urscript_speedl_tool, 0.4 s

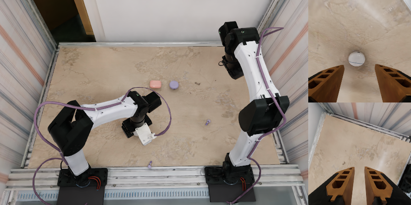R 333 701 542, 36 91 18, 35 5 -94, 19. L -71 890 370, -7 100 2, -82 -4 -57, 62. Camera 950, 0 87 50, 100 -1 0

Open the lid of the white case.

speedl(in_tool([0.000, 0.000, 0.000, 0.00, 0.00, 0.00]), a=5) # right
rq_move(203) # right
speedl(in_tool([0.006, 0.010, 0.005, 0.01, -0.18, -0.64]), a=5) # left
rq_move(83) # left
